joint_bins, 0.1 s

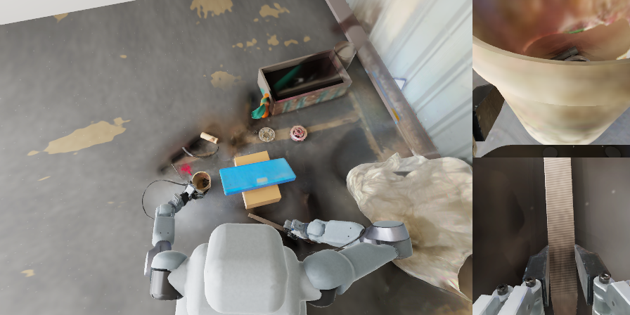R joints -18 30 -87 92 40 -10 -1, 232 -244 30, 13 33 -93, 93 -36 0, 24. L joints 57 -70 -28 -42 -3 -25 45, 489 236 43, 70 -58 -42, -64 -77 0, 94. Camera 21 14 1561, 39 2 -92, 3 -100 -1

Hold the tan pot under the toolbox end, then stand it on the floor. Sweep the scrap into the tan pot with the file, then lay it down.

127 130 128 125 128 130 128 0 127 128 128 130 128 127 128 133
